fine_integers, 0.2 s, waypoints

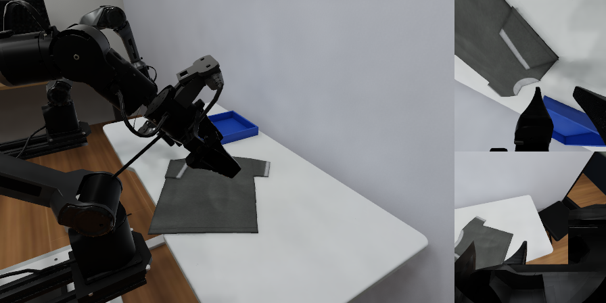R 185 -379 367, 66 -23 -72, -30 -95 4, 100. L 331 225 61, 33 -31 -89, -15 91 -38, 60. Camera -19 -734 602, 45 74 -50, 85 -52 0
18544,-37916,36737,27530,-3956,11079,9980,33062,22463,6125,-3092,27715,-5165,6007

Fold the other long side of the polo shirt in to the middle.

21488,-36741,36665,28220,-2917,10701,9980,33709,22830,7758,-5017,27431,-4681,6041
